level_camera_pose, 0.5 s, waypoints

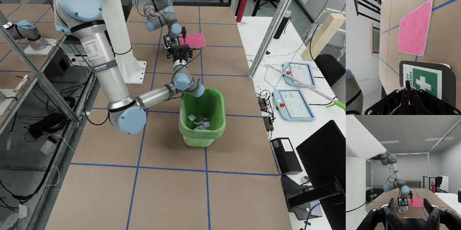R 29 618 922, -3 0 100, 100 0 3, 88. L -20 889 1443, -12 64 76, 9 76 -64, 0. Camera 1021, -1 82 57, 100 1 0
R507655480497500600600500503088 L495722611488564576509576436000

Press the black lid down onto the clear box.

L495712610488564576509577436078
